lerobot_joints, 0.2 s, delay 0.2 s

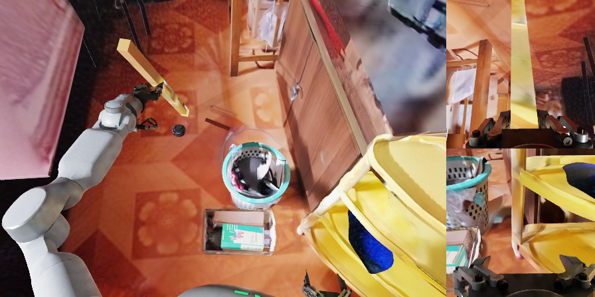R joints -111 75 29 124 10 -16 1, 307 -210 242, 82 13 -56, 15 -99 -1, 97. L joints 3 -36 33 -55 104 -10 -1, 797 493 419, 92 -2 -40, 0 100 -4, 33. Camera 108 66 1246, 49 12 -86, 24 -97 0
{"right_j1.pos": -110.6, "right_j2.pos": 75.3, "right_j3.pos": 29.3, "right_j4.pos": 124.2, "right_j5.pos": 9.6, "right_j6.pos": -16.3, "right_j7.pos": 0.8, "right_grip.pos": 100, "left_j1.pos": 3.2, "left_j2.pos": -36.1, "left_j3.pos": 33.4, "left_j4.pos": -54.6, "left_j5.pos": 103.9, "left_j6.pos": -9.9, "left_j7.pos": -0.5, "left_grip.pos": 35}

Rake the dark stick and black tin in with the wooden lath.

{"right_j1.pos": -110.6, "right_j2.pos": 75.3, "right_j3.pos": 29.3, "right_j4.pos": 124.2, "right_j5.pos": 9.6, "right_j6.pos": -16.3, "right_j7.pos": 0.8, "right_grip.pos": 100, "left_j1.pos": 0.9, "left_j2.pos": -36.4, "left_j3.pos": 34.6, "left_j4.pos": -54.1, "left_j5.pos": 106.1, "left_j6.pos": -11.8, "left_j7.pos": -1.6, "left_grip.pos": 0}
